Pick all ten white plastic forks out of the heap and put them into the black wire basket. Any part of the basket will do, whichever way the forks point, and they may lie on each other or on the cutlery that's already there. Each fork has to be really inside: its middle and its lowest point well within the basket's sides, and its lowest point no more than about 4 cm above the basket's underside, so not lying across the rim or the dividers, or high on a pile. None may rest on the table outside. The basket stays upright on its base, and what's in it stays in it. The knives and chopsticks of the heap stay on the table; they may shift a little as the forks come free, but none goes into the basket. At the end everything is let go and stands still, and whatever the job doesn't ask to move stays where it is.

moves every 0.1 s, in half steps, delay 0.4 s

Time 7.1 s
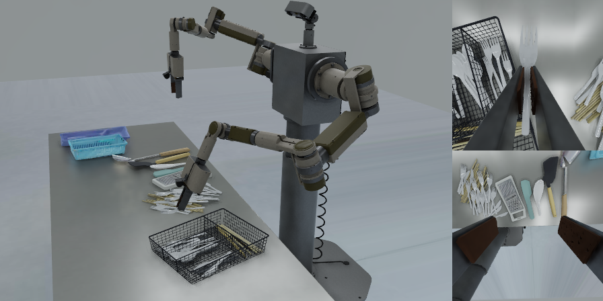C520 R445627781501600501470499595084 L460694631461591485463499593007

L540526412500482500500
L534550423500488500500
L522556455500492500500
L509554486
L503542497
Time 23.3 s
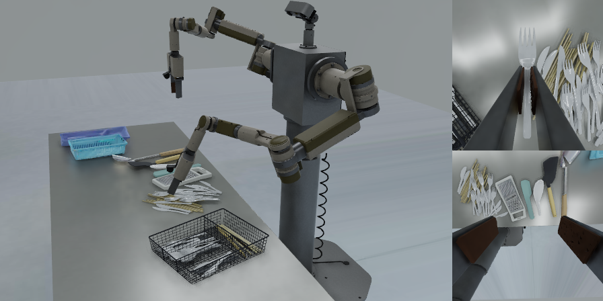C520 R445627781501600501470499595084 L448695669458591500500500600007

L546502378500464500500
L546500383500464500500
L547500381498466499500
L545500380498470499500
L544500382500474500500
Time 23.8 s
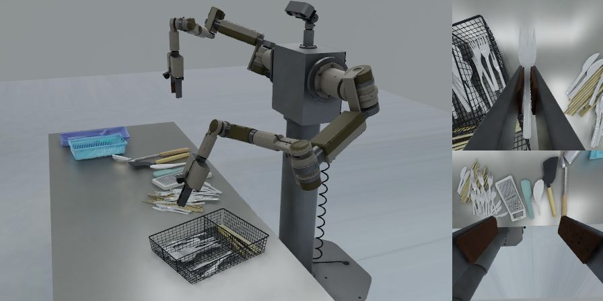C520 R445627781501600501470499595084 L460693638459590487468499595007

L541522391500480500500
L537546407500486500500
L523554447500492500500
L510556483
L503542499
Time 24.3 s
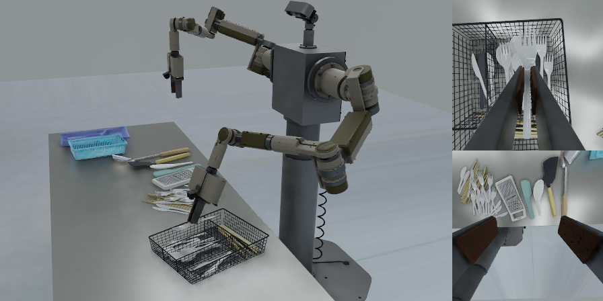C520 R445627781501600501470499595084 L472694607465590476443500582007

L502528501
L500512500500500500514
L500504500500500500514
hold
hold
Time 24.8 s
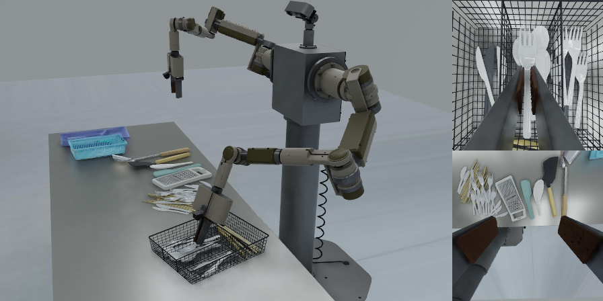C520 R445627781501600501470499595084 L476707597466590474439500579007

hold
hold
hold
hold
hold
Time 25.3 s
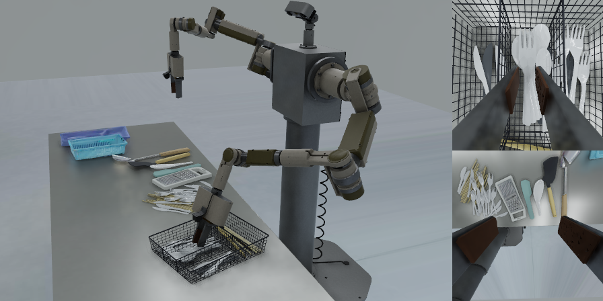C520 R445627781501600501470499595084 L476708597466590474439500579021

hold
L500482500500502500500
L500464500
L500438519500506500500
L497418537500510500500
L491444586500514500500
L488478623500518500500
L490498641500520500500
L490504641500522500500
L491506643502524501500
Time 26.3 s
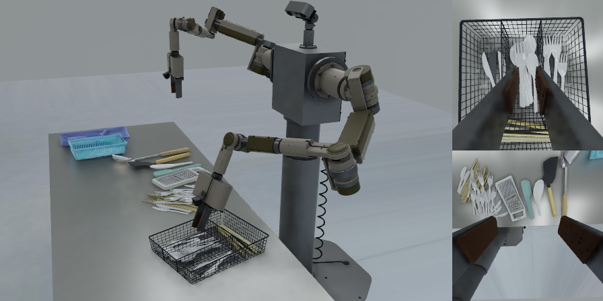C520 R445627781501600501470499595084 L475694604465591476443500582021

L491504643500522500500
L491504643500522500500
L491506643502522501500
L492506642500522500500
L492504642500520500500
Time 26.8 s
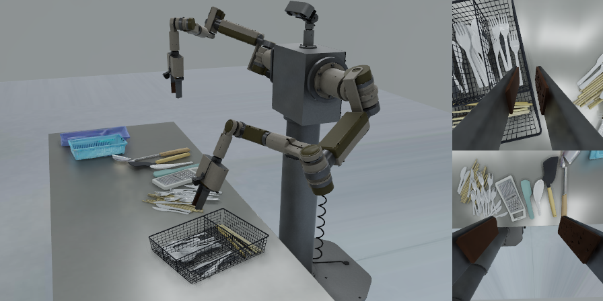C520 R445627781501600501470499595084 L473694640461591483460500592021

L493506644500518500500
L493506644500516500500
L496530619503510499500
L497556592502506501500
L502556549
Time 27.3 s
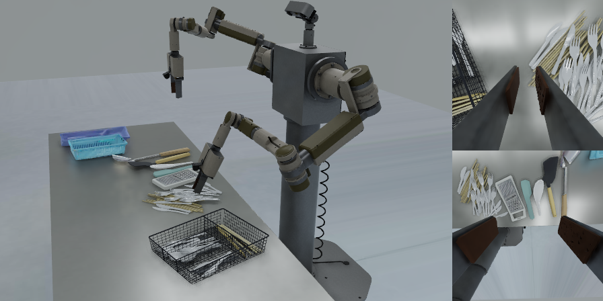C520 R445627781501600501470499595084 L470695677458590491478500597021

L505544515
L503528499
L502516501
L500508500
hold
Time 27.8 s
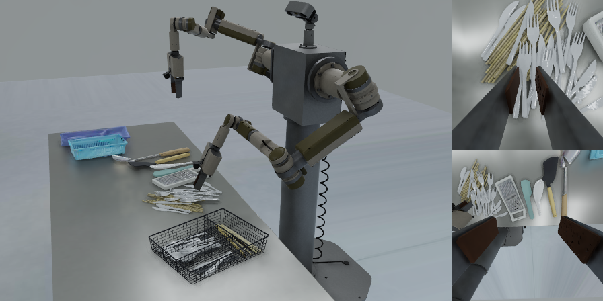C520 R445627781501600501470499595084 L469705701457590494484499599021

hold
hold
L503512499498500499493
L503524497501500498493
L503524499
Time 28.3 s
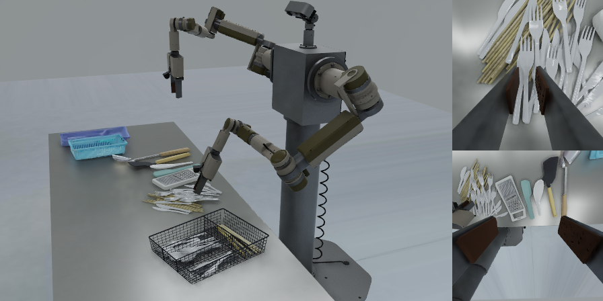C520 R445627781501600501470499595084 L469708700458590494484499599021

L501518498
L502514501
L500512500
L500506500
hold
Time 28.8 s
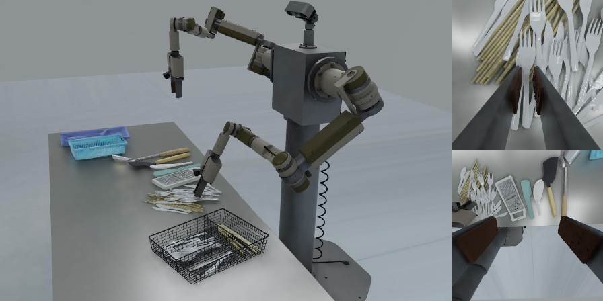C520 R445627781501600501470499595084 L470712700458591494484499599015

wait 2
L500500500499500502495
L500500500500500500495
L500500500500500500495
L498498499497500501495
L502500501500500500495
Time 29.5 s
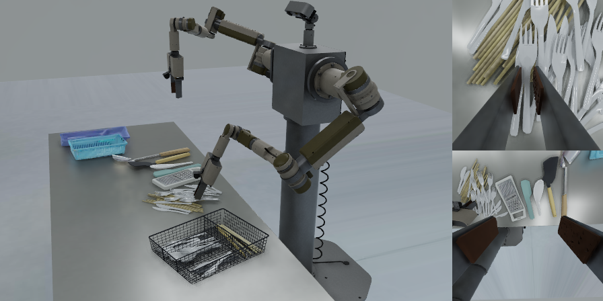C520 R445627781501600501470499595084 L470714700458591494484499599013

L500500500500502500495
L500500500500500500495
L500490500500500500508
L500482500
L500462500
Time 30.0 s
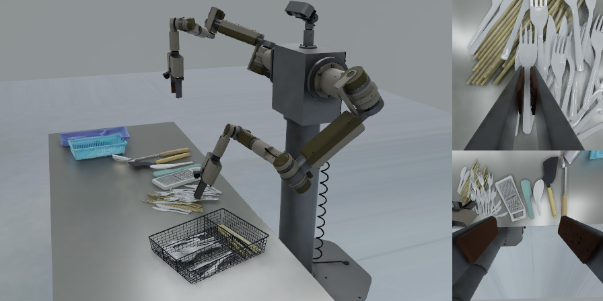C520 R445627781501600501470499595084 L470714700458590494485500599007

L500446500
L496450499
L496460499
L498480499
L498494499
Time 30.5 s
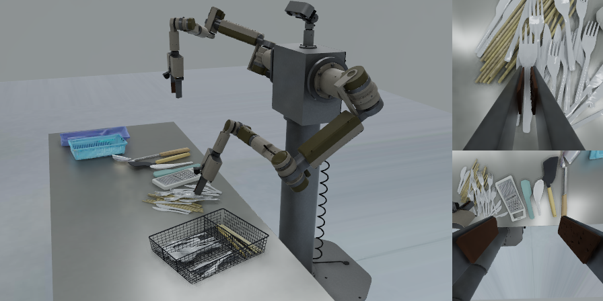C520 R445627781501600501470499595084 L470708700458591494485500599007

hold
hold
L499492485500498500500
L499484468500496500500
L493472436500490500500
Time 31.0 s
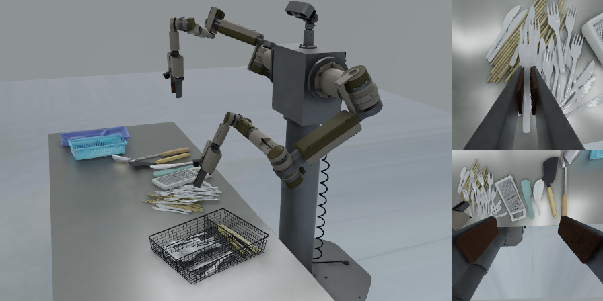C520 R445627781501600501470499595084 L469702700458590494485500599007

L492464410500486500500
L489472388500482500500
L487484376500478500500
L489492371497476501500
L489498369497474501500
L491500370500474500500
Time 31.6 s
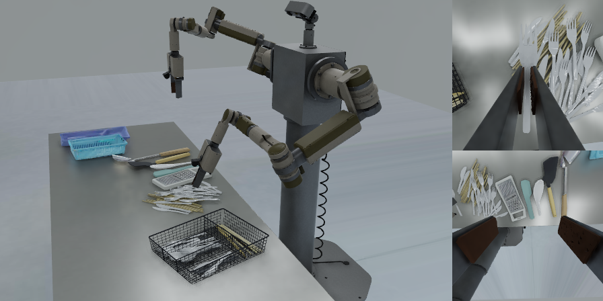C520 R445627781501600501470499595084 L469696684459591491477499597007

L489500369500474500500
L489500371500474500500
L491500370500474500500
L491504370498478499500
L491506371498482499500
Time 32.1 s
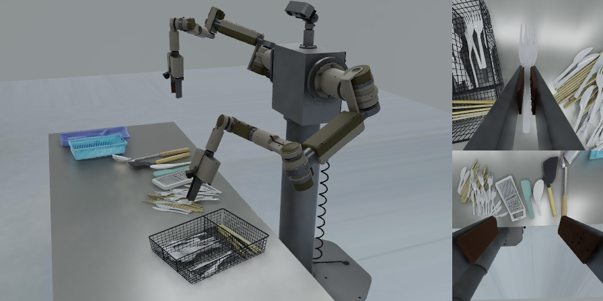C520 R445627781501600501470499595084 L466694650462590481455500589007

L494542409500490500500
L497578442
L503574473
L505554493
L503536499
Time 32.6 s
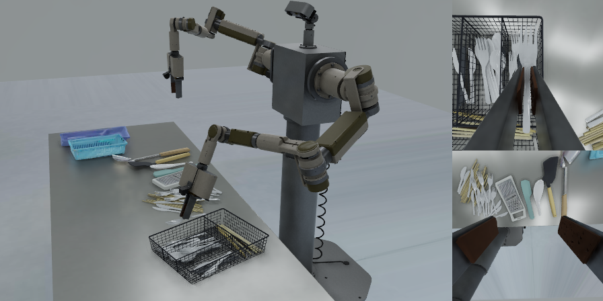C520 R445627781501600501470499595084 L463697618466590474438500579007

L501526503
L500512500500498500514
L502504501500498500514
hold
hold
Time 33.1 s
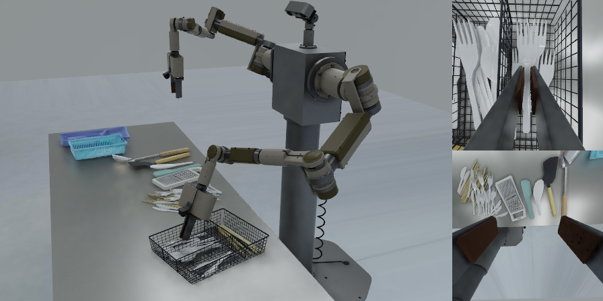C520 R445627781501600501470499595084 L463711612467591474438500578007

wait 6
L500484500
L500468500500504500500
L497438503500508500500
L498414506500508500500
L491424550499512502500
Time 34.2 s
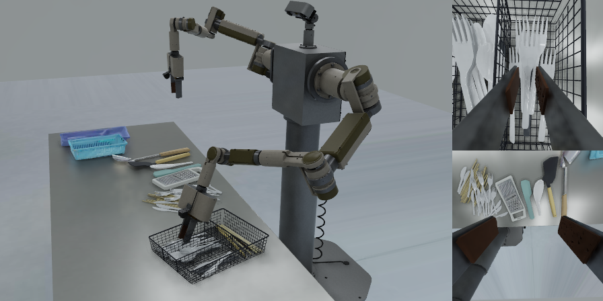C520 R445627781501600501470499595084 L463712613467591474437500578021

L488442593499516502500
L487472621500520500500
L485496631500522500500
L486504635500522500500
L487506633500522500500
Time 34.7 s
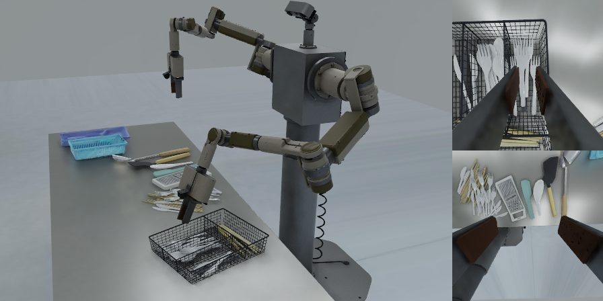C520 R445627781501600501470499595084 L462695620465590476444500583021

L487506633502522501500
L489506632502522501500
L489506632500520500500
L488504634501520498500
L488506634500518500500
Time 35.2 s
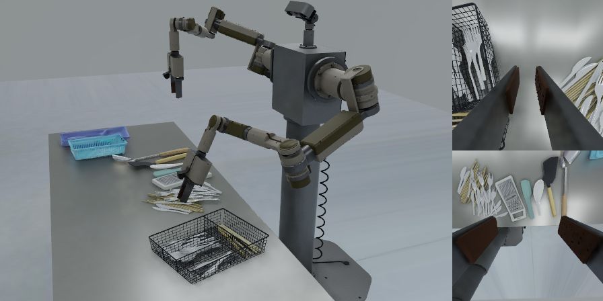C520 R445627781501600501470499595084 L458694654460590484461500592021

L487508633500514500500
L491532607500510500500
L495554575
L501552539
L503538510
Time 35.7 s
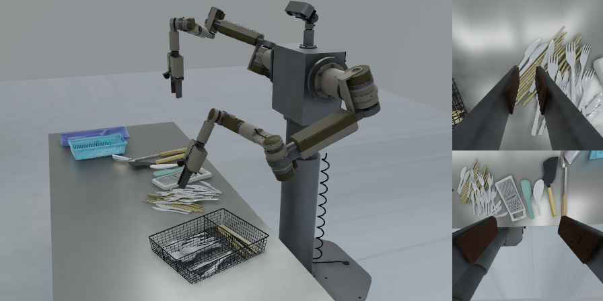C520 R445627781501600501470499595084 L455696689459590490477500597021

L502524501
L502514501
L500506500
hold
hold
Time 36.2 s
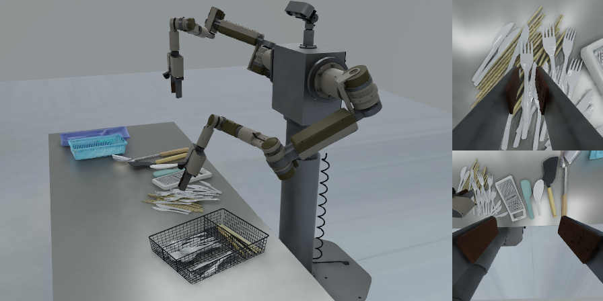C520 R445627781501600501470499595084 L454706702458590492481500598021

hold
L498512499500500500493
L496526499500500500493
L498528499
L500524500
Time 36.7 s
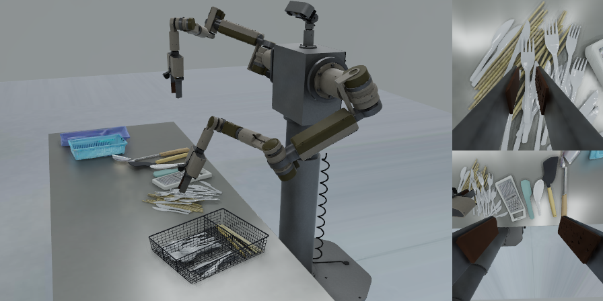C520 R445627781501600501470499595084 L454708702458590492480500598021

L500518500
L500512500
L500506500
hold
hold
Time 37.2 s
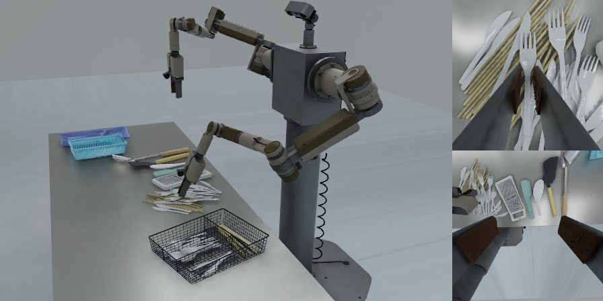C520 R445627781501600501470499595084 L453713702458590492480500598015

hold
hold
hold
L500500500500500500495
L500500500500500500495
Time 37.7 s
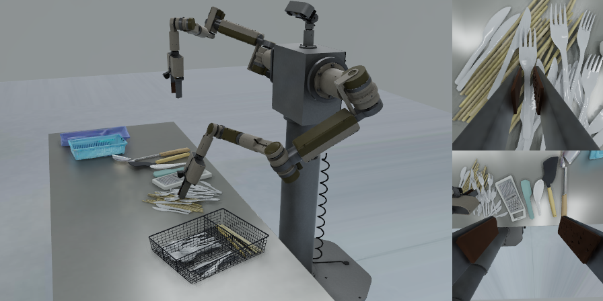C520 R445627781501600501470499595084 L453714702458590492480500598015

L500500500500500500495
L500500500500500500495
L500500500500500500495
L500500500500500500495
L500500500500500500495
L500490500500500500508
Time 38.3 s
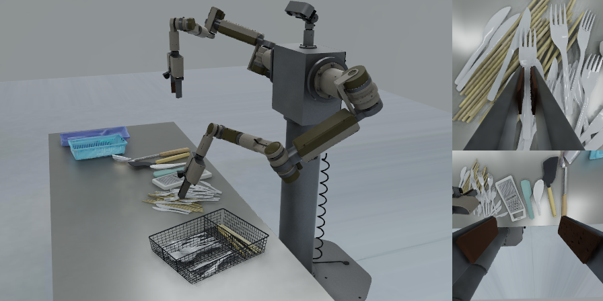C520 R445627781501600501470499595084 L453714702458590492480500598007

L500480500
L500462500
L500448500
L498450499
L496460499
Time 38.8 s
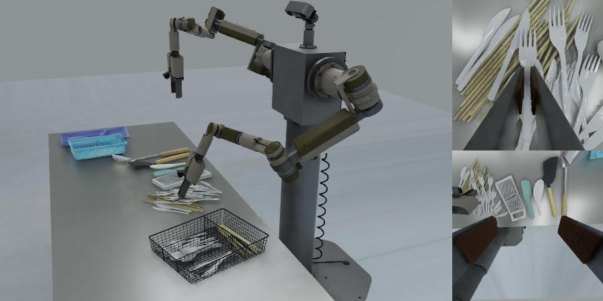C520 R445627781501600501470499595084 L453713702458590492481500598007

L498480499
L498494499
hold
hold
hold
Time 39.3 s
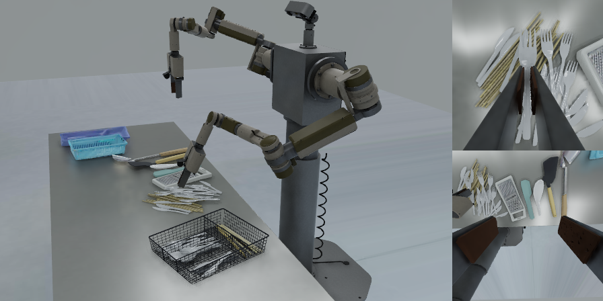C520 R445627781501600501470499595084 L453702702458590492481500598007

L502490484
L503482467500498500500
L505470432500492500500
L508460407500488500500
L507470384500482500500
L509484374500480500500
L510494364498478499500
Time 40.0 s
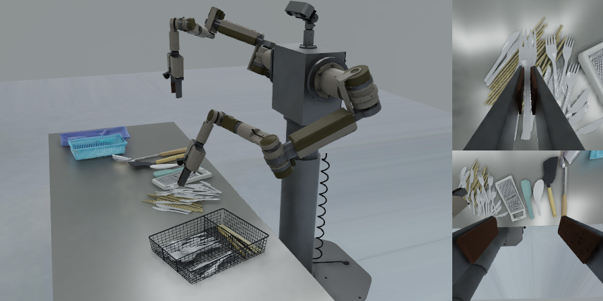C520 R445627781501600501470499595084 L454699697458590492480499598007

L512498364498476499500
L513500369500476500500
L512502364500476500500
L512500366500476500500
L513498369500478500500
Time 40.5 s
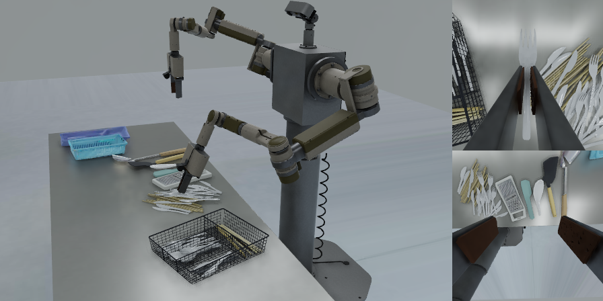C520 R445627781501600501470499595084 L457694666461591484463500593007

L513502369500482500500
L513506367499482502500
L510542400498488499500
L508578435
L506572470
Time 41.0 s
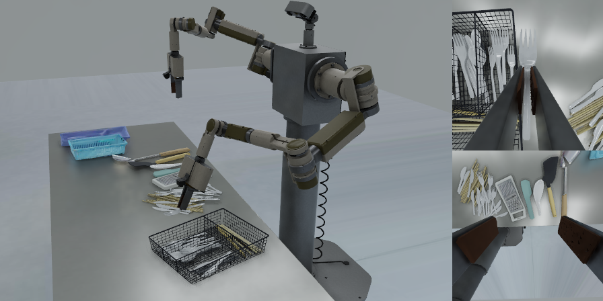C520 R445627781501600501470499595084 L460694631465591477444500583007

L505556491
L503540499
L502528501
L499512502500500500514
L500502500500500500514
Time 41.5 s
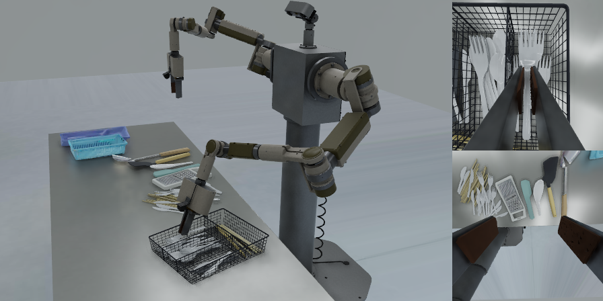C520 R445627781501600501470499595084 L462707612467591474438500579007

hold
hold
hold
hold
hold
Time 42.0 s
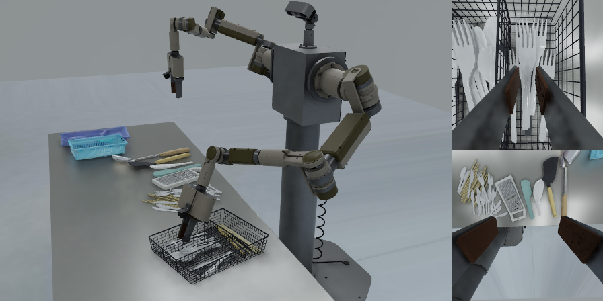C520 R445627781501600501470499595084 L463712612467591474439500579021

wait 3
L500484500
L500466500500502500500
L500432511500508500500
L500404519500510500500
L502426566499514502500
L508458613501518503500
L511486636502520501500
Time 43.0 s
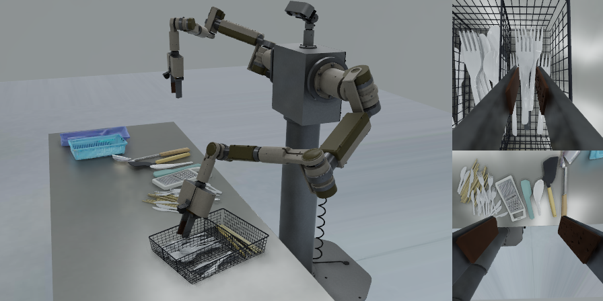C520 R445627781501600501470499595084 L462706613466591475440500580021

L510500639500522500500
L510506644500524500500
L512506644500524500500
L513506643500524500500
L514506645503524499500
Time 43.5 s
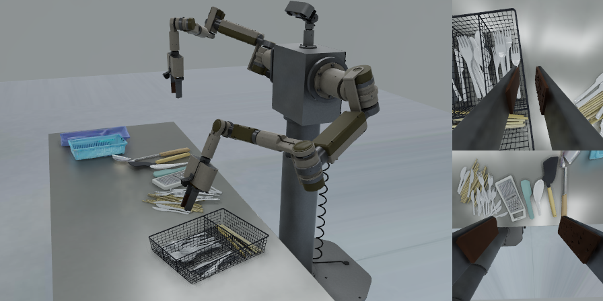C520 R445627781501600501470499595084 L464693636462590480453500588021

L513504643503522499500
L513504643500520500500
L515506643500518500500
L515506643502518501500
L512532621502512501500
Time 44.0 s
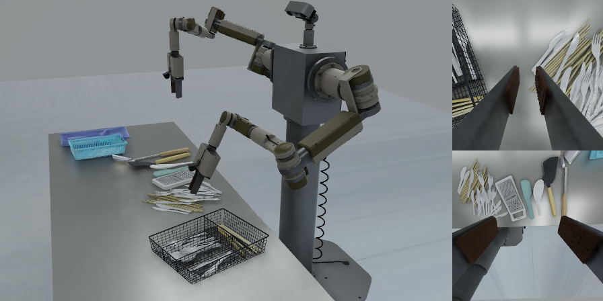C520 R445627781501600501470499595084 L467694674459591489473500596021

L511556595500506500500
L509554552
L506546519
L502530501
L504516499
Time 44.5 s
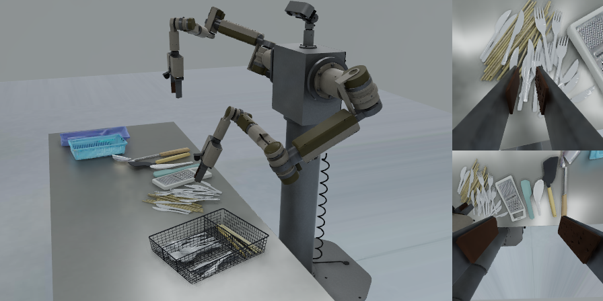C520 R445627781501600501470499595084 L470700708457590494487500599021

L502506501
L500502500
hold
hold
hold
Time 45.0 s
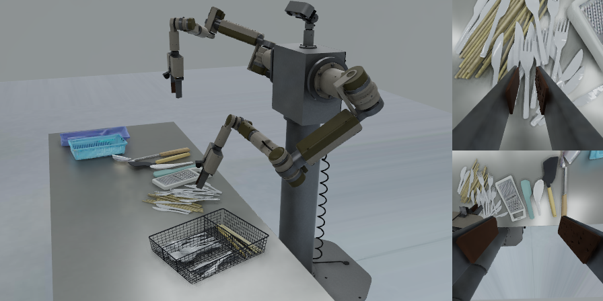C520 R445627781501600501470499595084 L471708713457590495487500599021

L500514500500500500493
L498528499500500500493
L500532500
L502530501
L502520501
L500512500
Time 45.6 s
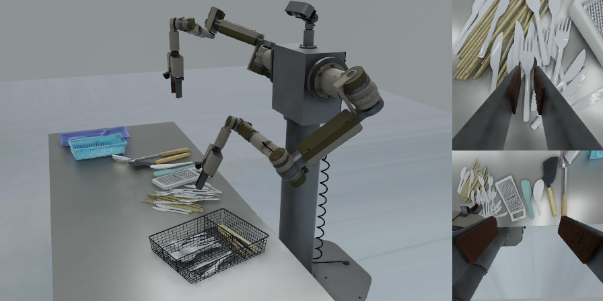C520 R445627781501600501470499595084 L470710712457590495487500599016

L500506500
hold
hold
hold
L500500500500500500495
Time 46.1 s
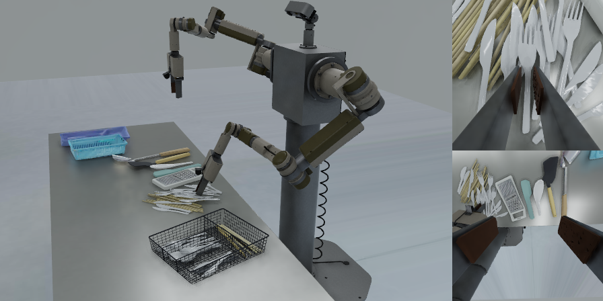C520 R445627781501600501470499595084 L470716712458590495487500599015

L500500500500500500495
L500500500500500500495
L500500500500500500495
L500500500500500500495
L500500500500500500495
L500500500500500500495
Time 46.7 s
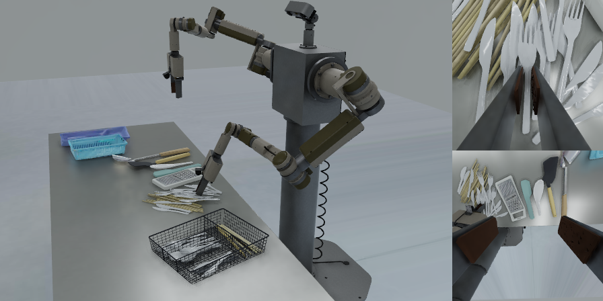C520 R445627781501600501470499595084 L471716712458590495487500599009

L500490500500500500508
L500482500
L498462499
L500446500
L496450501
L497460501
